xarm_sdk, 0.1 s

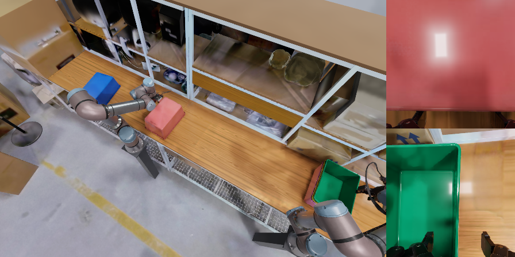R 412 -872 245, 3 8 -100, -5 -100 -8, 68. L 363 722 121, 0 0 -100, -100 5 0, 88. Camera -303 -58 1479, 41 25 -88, 51 -86 0
right.set_servo_cartesian([411.5, -872.0, 245.2, -175.6, -1.6, -3.1])
right.set_gripper_position(663)
left.set_servo_cartesian([363.0, 721.8, 121.2, 179.9, 0.0, -92.7])
left.set_gripper_position(850)

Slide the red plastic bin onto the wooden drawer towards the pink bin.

right.set_servo_cartesian([411.6, -872.1, 245.3, -175.6, -1.6, -3.1])
right.set_gripper_position(670)
left.set_servo_cartesian([363.4, 698.9, 120.1, 179.9, 0.0, -93.7])
